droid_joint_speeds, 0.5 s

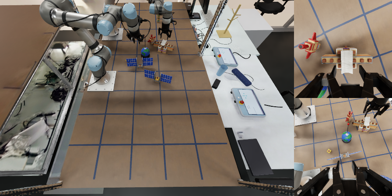R joints 76 -116 115 -88 -70 -93, 350 -227 328, 5 36 -93, 98 -19 -2, 39. L joints -105 -119 -83 -67 90 -83, 615 68 151, 1 1 -100, 92 -38 1, 68. Camera 434 -1131 991, -1 49 -87, 100 -1 -1

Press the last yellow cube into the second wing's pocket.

[0.49, 0.17, 0.34, -0.53, -0.26, 0.91, 0.55, 0.00, 0.00, 0.00, 0.00, 0.00, 0.00, 0.23]
